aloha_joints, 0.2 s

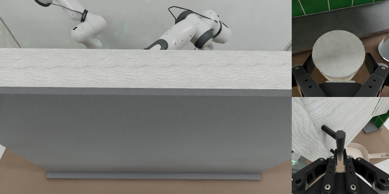R joints 49 -54 -75 -98 -3 82 -87, 375 -696 356, 26 71 -65, 94 -34 0, 16. L joints -38 48 -23 -74 86 143 -91, 623 -224 87, 77 -21 -61, -26 -97 0, 88. Camera 1055 -30 879, -60 0 -80, -1 100 1
[-0.658, 0.841, -0.401, -1.293, 1.506, 2.487, -1.595, 1.00, 0.854, -0.945, -1.307, -1.705, -0.047, 1.430, -1.526, 0.18]

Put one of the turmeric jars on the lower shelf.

[-0.657, 0.843, -0.401, -1.291, 1.505, 2.487, -1.599, 1.00, 0.867, -0.948, -1.312, -1.699, -0.037, 1.431, -1.522, 0.01]
